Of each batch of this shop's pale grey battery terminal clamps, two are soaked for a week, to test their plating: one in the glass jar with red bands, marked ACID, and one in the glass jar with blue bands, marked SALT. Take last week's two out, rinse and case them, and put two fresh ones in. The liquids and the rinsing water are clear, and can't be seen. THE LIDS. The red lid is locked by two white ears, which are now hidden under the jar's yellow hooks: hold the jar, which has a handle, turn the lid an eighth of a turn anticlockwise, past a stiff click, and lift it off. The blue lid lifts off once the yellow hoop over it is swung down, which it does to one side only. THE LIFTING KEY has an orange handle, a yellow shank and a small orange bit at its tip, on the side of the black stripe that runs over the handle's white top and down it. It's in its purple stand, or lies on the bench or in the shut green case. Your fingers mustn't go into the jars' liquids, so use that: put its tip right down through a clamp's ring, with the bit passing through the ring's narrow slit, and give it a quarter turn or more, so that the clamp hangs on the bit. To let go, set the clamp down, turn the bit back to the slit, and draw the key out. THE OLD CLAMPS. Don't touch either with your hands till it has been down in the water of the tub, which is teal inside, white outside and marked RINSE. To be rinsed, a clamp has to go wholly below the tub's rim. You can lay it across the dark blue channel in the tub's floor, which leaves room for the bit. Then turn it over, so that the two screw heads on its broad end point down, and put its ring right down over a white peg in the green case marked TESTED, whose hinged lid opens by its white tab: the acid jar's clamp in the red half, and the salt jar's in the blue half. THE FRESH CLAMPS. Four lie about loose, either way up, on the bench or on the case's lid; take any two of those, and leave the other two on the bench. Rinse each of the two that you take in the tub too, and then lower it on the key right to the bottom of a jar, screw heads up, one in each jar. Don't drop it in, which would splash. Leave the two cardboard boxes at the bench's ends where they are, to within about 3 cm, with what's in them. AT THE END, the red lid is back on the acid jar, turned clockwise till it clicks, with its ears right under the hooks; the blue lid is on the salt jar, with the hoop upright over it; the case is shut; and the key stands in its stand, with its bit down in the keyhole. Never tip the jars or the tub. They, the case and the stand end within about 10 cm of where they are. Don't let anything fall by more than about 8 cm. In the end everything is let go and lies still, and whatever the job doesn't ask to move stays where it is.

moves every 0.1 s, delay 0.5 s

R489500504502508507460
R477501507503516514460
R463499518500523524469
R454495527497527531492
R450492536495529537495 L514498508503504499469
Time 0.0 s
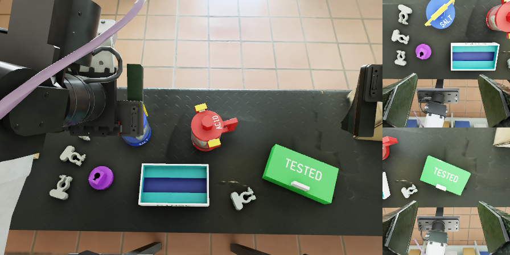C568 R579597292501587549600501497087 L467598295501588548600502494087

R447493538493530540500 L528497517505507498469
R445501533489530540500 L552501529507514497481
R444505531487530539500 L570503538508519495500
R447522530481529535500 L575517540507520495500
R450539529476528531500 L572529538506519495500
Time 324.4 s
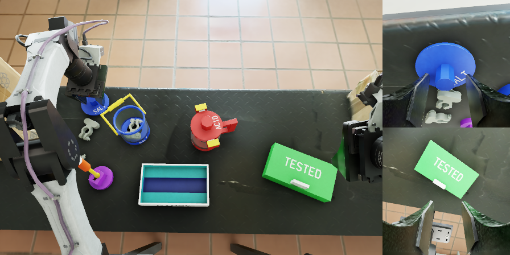C568 R577618282491585552598500518040 L429670342503599516599499487052

L499498501
L499498501
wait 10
L500499501500500500460
L500499501500500500460
L500499501500500500465
L500499500500500500477
L500500500500500500477
L500500500500500500477
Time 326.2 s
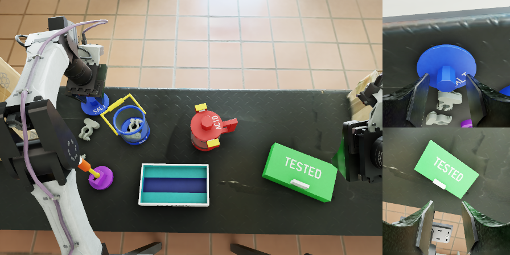C568 R577618282491585552598500518040 L429670343503599516599499487036

L501488496498500500490
L501477493497500500490
L501463495499500500490
L502456495500500500490
L504443492504499501490
L506433488508499501490
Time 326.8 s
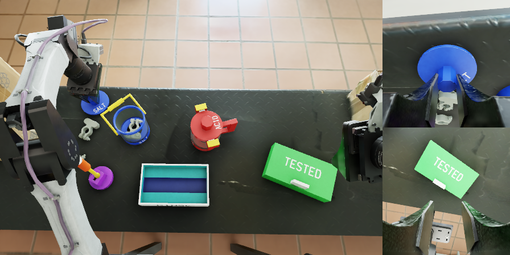C568 R577618282491585552598500518040 L428668344503598518599499487024

L517424477509498501490
L528409473512497501490
L545423464509496500490
L563449458503497498490
L573485452497498496490
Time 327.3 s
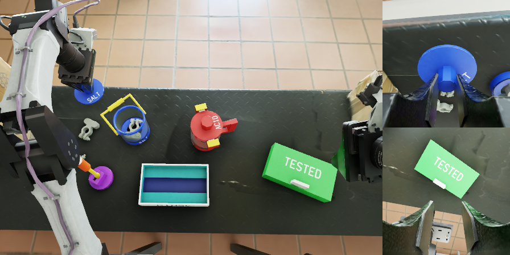C568 R577618282491585552598500518040 L428654345502597522599501487024

L573506452495498496490
L556518455496497498490
L542517465502497499490
L522512482505496500490
L510508495506495500490
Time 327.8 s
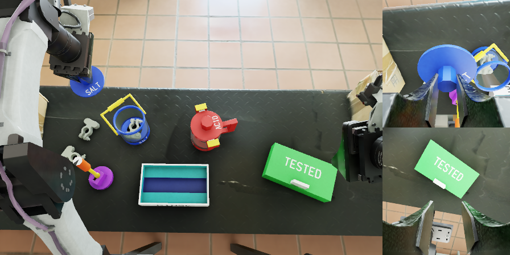C568 R577618282491585551598500518040 L447634331504596528599500486024

L503506505505495501490
L502509503502496501490
L502506500501497501490
L502506498
L502506497
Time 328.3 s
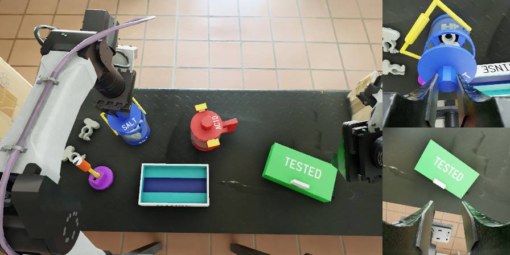C568 R577618282491585551598500518040 L460643319505598519599498485024

L502506497
L502506497
L502504497
L503501499
L502499500
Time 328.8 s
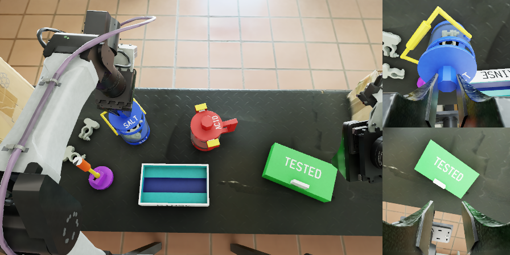C568 R577618282491585552598500518040 L460644320505598521599498486024

L501498500
L500497500
L500497500
L500497500
L500497500
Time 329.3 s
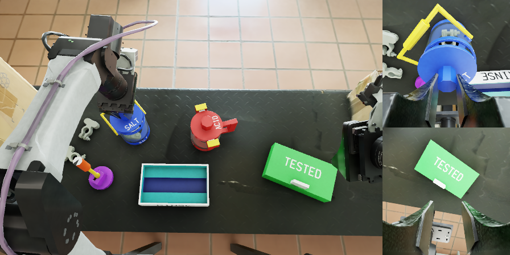C568 R577618282491585552598500518040 L461646319503598520599499488024

L500497499
L500498500
L500498500
L500498500
L500498500
L500498500
L500498500
L500498500
L500498499
L500498499
L500498500
L500498500
L500501499
L500504499499500500490
L500506499
L500509499497500500490
L500512499496500500490
L500514499495500500490
L500517499495500500490
L500519499494500500490
L500521498493500501490
L500520499493500501490
L500520498493500500490
L500518498494500500490
L500516499495500500490
L500516499495500500490
L500516499495500500490
L500514499495500500490
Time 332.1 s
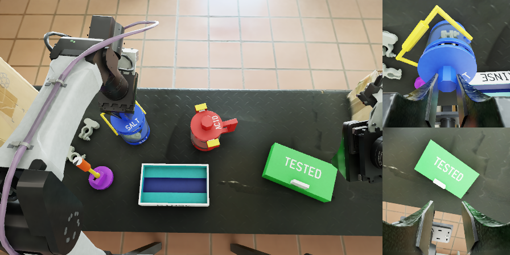C568 R577618282491585552598500518040 L461647319503598519599499488024

L499510499497500501490
L500500500500500500490
hold
hold
hold
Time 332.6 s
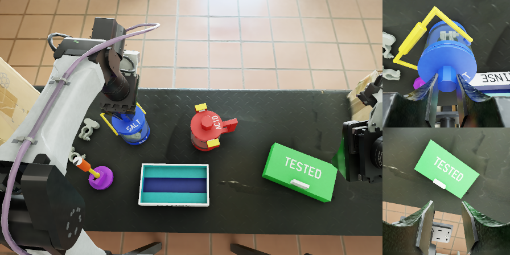C568 R577618282491585552598500518040 L461649319503598517599499488024

L500500500500500500520
L500500500500500500520
L500500500500500500518
hold
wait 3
L499488496498500500500
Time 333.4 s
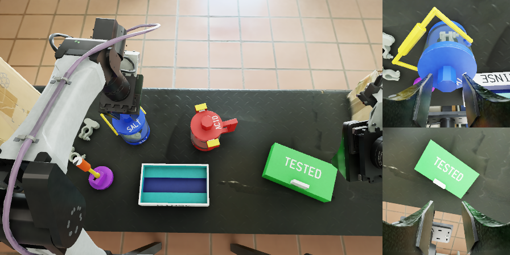C568 R577618282491585552598500518040 L461649319503598517599499488043

L499476493497500500500
L500461498501510494500
L500451502505520488500
L489455503510530481500
L477460503514536476500
L468476504518539474500
L468484508523541473500
L476508508522538475489
L483531506518534476489
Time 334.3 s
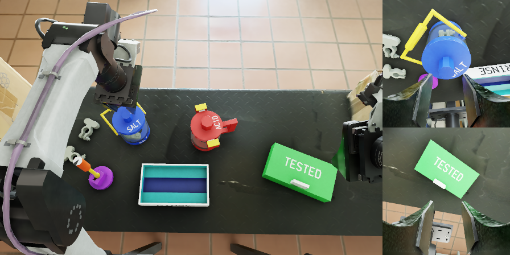C568 R577618282491585552598500518040 L461638322513597521597493475043

L492541503511527480493
L497540502508520483500
L503519504509513488500
L506502504509508492500
L507494504508505494500
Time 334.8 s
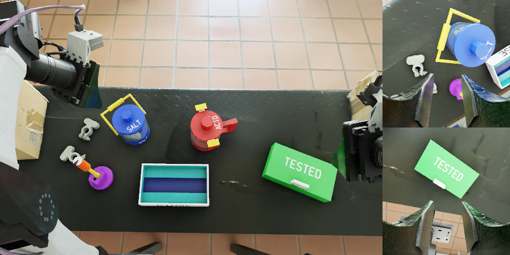C568 R577618282491585552598500518040 L441641324549584524575474439032

L506494503506503495500
L505494502504502495500
L505494501504502495500
L504495500503501496500
L502496500502500497500
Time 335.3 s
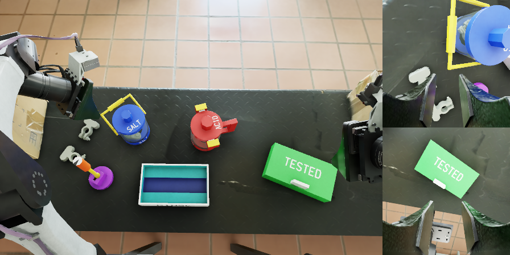C568 R577618282491585552598500518040 L440650324559579520564470429032

L501497499
L500497500
L500497500
L499496501
L499496501
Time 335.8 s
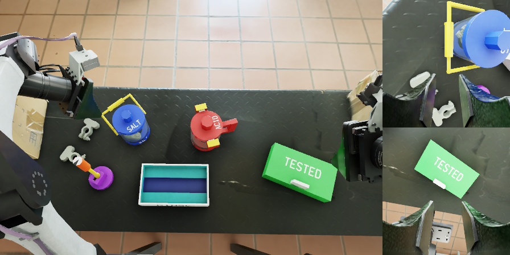C568 R577618282491585552598500518040 L442649324562575521561470427032

L499497501
L499497501
L499497501
L499497500
L499497500
L499497500
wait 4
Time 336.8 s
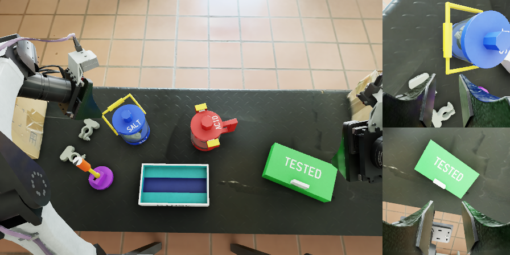C568 R577618282491585552598500518040 L442649324563575521561470426032

L505506504
L510512508500499501500
L514517507
L517520503497500500500
L514513502
L509507502
L505506501
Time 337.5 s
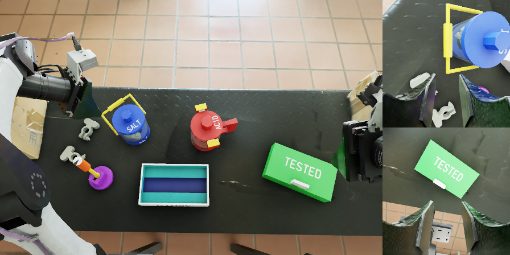C568 R577618282491585552598500518040 L441649325562575523561472426032

L504506500
L504506499
L504506499
L504506499
L503506498
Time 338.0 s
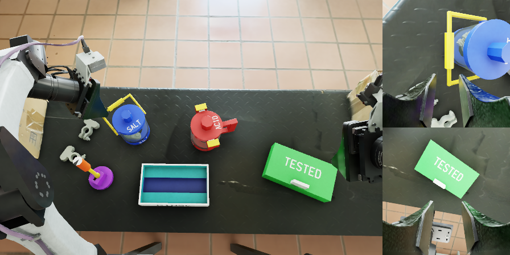C568 R577618282491585552598500518040 L445652326563575523561472426032

L502506498
L500506498
L499504499
L500503500
L500503500
